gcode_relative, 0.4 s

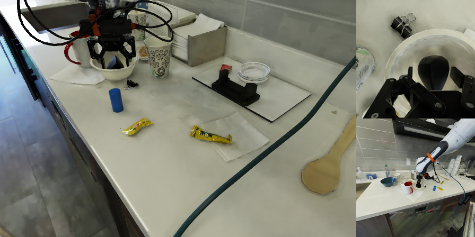R 580 122 25, -1 1 -100, -59 81 1, 70. Camera 69 -422 387, 67 40 -63, 51 -86 -1

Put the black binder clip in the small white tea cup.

G91 G1 X-2.0 Y-8.5 Z52.7 A2.0 B-0.8 C-0.4 S69.9
